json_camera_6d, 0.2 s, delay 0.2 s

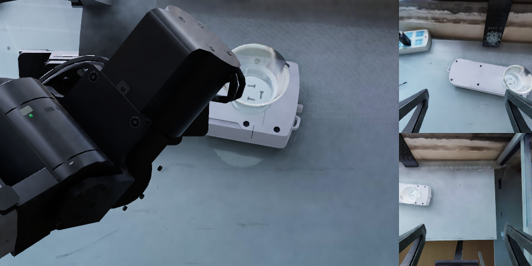R 281 -68 489, 1 -8 100, 100 7 0, 98. L -68 -56 607, -6 -41 91, 100 1 6, 98. Camera 719, 3 -41 -91
{"right": {"position": [0.281, -0.068, 0.489], "rotation": [0.072, -0.994, -0.076, 0.997, 0.073, 0.000], "gripper": 0.098}, "left": {"position": [-0.068, -0.056, 0.607], "rotation": [0.031, -0.914, -0.405, 0.998, 0.006, 0.063], "gripper": 0.098}}

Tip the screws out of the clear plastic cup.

{"right": {"position": [0.281, -0.068, 0.489], "rotation": [0.072, -0.994, -0.076, 0.997, 0.073, 0.000], "gripper": 0.098}, "left": {"position": [-0.019, -0.053, 0.634], "rotation": [-0.014, -0.838, -0.546, 0.994, -0.072, 0.084], "gripper": 0.098}}
